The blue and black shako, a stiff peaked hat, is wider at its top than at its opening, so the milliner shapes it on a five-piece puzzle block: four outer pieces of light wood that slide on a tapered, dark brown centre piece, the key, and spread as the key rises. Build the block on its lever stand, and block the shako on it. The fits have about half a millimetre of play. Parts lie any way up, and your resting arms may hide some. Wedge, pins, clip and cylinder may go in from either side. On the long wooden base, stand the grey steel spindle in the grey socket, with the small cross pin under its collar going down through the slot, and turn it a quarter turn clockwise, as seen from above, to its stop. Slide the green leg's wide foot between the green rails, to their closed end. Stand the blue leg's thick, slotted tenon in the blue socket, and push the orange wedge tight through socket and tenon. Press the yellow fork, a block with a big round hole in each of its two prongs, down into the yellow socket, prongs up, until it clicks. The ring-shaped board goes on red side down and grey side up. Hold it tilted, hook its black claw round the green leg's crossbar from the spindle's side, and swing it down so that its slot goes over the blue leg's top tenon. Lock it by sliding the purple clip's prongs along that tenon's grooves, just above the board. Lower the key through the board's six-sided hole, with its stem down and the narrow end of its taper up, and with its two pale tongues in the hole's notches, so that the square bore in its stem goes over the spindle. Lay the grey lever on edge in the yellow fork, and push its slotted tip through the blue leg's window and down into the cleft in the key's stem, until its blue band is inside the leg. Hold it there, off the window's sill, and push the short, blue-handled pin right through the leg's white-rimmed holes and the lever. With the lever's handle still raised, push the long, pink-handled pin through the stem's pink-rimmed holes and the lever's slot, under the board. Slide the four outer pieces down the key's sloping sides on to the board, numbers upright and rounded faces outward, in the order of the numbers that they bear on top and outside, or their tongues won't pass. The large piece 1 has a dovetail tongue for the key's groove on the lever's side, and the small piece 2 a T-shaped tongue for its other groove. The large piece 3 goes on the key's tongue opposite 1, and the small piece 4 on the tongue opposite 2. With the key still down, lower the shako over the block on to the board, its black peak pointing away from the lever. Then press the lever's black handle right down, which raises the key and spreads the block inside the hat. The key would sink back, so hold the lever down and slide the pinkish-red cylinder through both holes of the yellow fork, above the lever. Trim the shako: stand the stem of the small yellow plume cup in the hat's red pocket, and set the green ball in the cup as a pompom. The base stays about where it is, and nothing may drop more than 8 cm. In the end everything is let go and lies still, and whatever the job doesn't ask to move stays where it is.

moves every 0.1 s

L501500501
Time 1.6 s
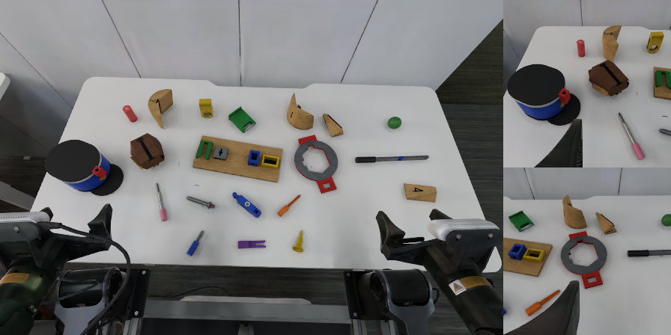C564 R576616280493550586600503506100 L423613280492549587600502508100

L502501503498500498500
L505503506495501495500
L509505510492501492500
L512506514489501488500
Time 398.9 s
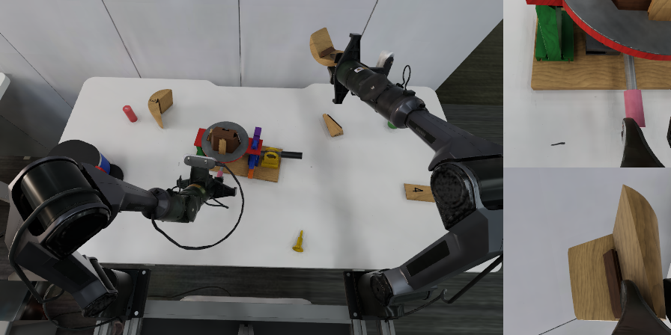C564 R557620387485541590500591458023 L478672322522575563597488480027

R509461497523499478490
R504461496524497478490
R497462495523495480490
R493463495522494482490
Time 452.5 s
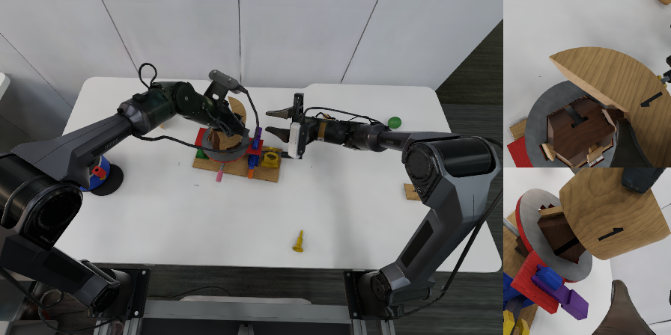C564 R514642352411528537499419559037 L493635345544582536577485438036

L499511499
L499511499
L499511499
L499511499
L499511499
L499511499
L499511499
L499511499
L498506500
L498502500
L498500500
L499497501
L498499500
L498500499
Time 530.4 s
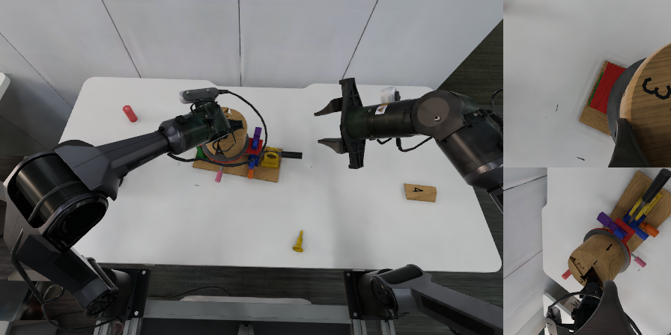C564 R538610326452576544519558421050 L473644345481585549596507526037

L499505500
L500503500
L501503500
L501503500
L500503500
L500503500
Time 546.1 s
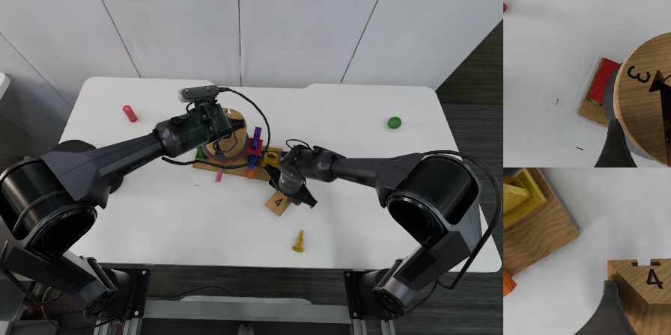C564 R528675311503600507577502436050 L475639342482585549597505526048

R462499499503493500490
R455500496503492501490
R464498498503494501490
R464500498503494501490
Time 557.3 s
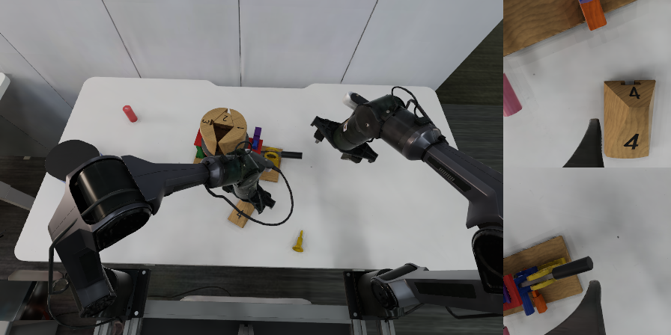C564 R554641332495596529585520451071 L501674308504600507586501449075

L503527502
L504517504
L504513505
L503511505
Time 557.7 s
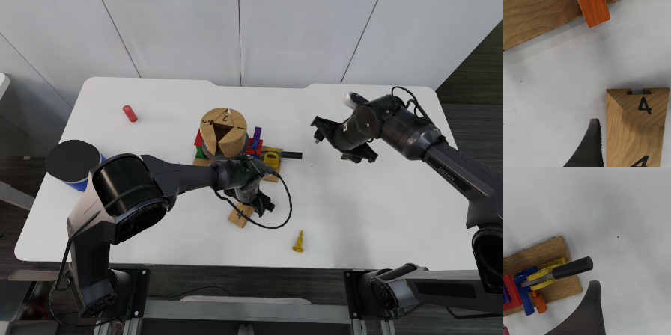C564 R554641332495596529585520451071 L501682308503600506586501449075

L502511505
L502507504
L502506504
L502506504
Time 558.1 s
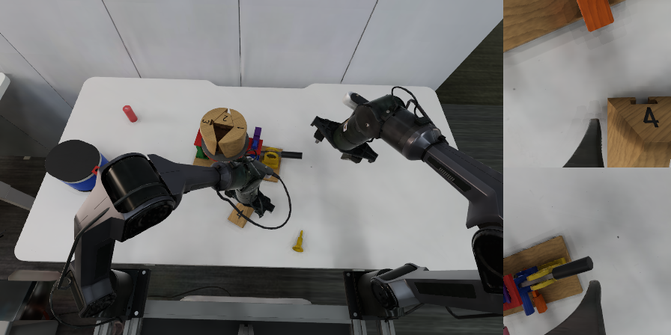C564 R554641332495596529585520451071 L502685308503600506586501449075

L501506504
L502506505502500500500
L503506505
L503504505
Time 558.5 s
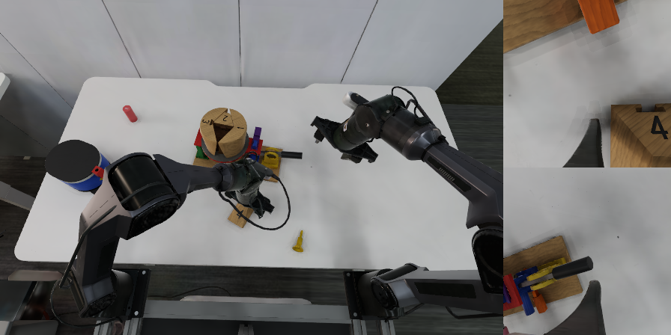C564 R554641332495596529585520451071 L501688308503600507586501449075

L502501504
L503498504502499499460
L503497504502499499460
L502497504502499499460
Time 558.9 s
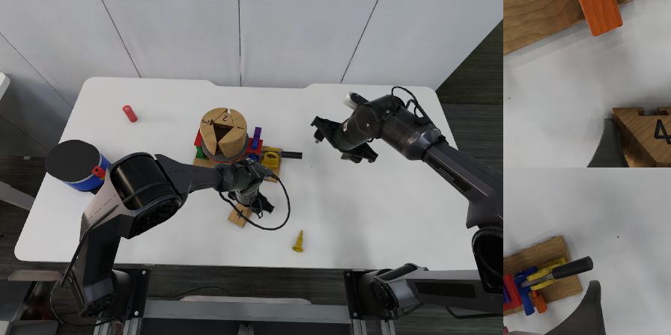C564 R554641332495596529585520451071 L501688309503600507586501450055

L502498503501499499460
L502498503501500499460
L502498503501500499460
L502498502
L502498502
L502498502
L502498502
L502498502
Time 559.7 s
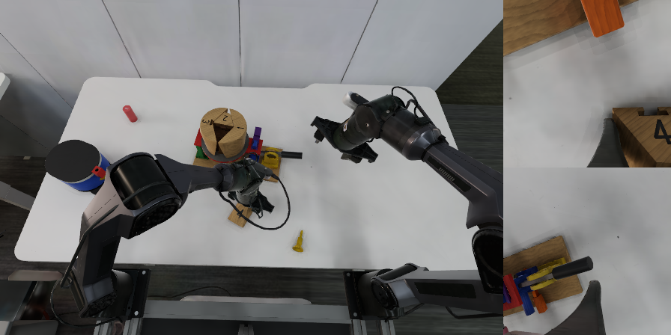C564 R554641332495596529585520451071 L502688309503600508587501450055

L502499501
hold
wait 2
L500493499
L500487499
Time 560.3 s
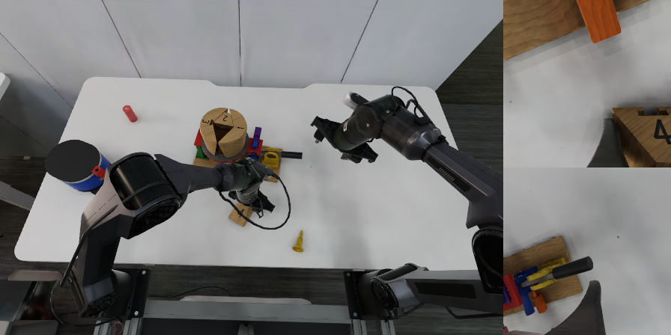C564 R554641332495596529585520451071 L502687310504600509586501450055

L498475500
L495466499
L494456501501501495490
L495450504502502490490
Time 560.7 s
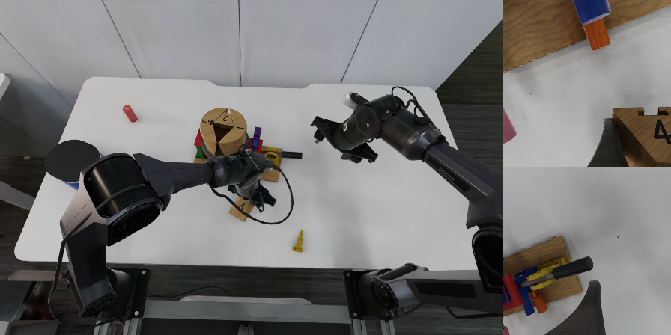C564 R554641332495596529585520451071 L503675311508599511586498450055

L499449507504502485490
L504451508506503482490
L507455510508503481490
L509456512510503480490
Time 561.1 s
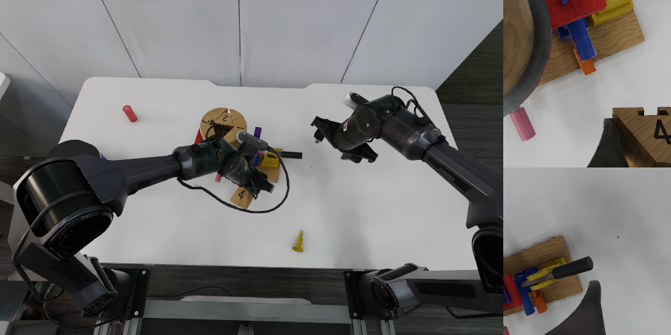C564 R554641332495596529585520451071 L504658316529594519583485447055

L509458515512503481490
L508458517514502482490
L506457520515500483490
L504456522516498484490
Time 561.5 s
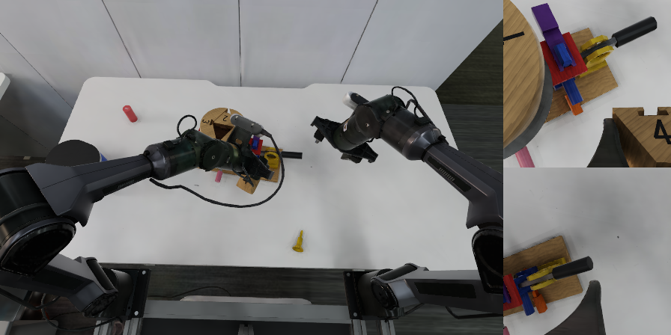C564 R554641332495596529585520451071 L507643322548581533579477443055

L500457524518497485490
L497459526518495486490
L493462528519493488490
L490463529519492490490
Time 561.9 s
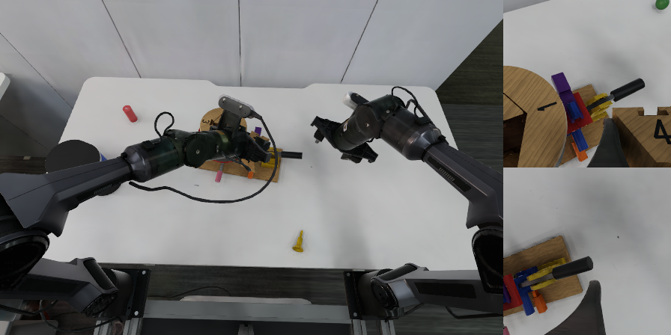C564 R554641332495596529585520451071 L506630331557564552578477442055

L484465531519490492490
L481467531519488494490
L476472531518486496490
L473476531517484498490
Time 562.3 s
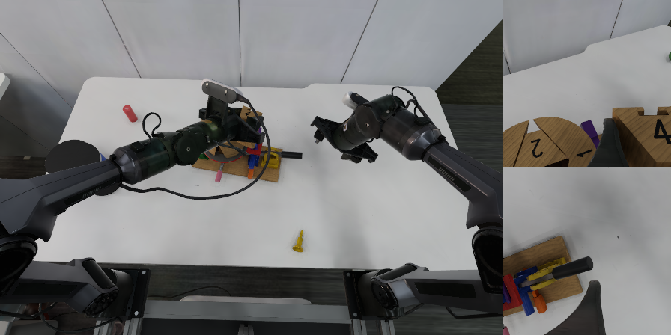C564 R554641332495596529585520451071 L501619342553546571584483448055

L479485521511488499490
L477491520510487501490
L476494519509487502490
L479497516508489502490
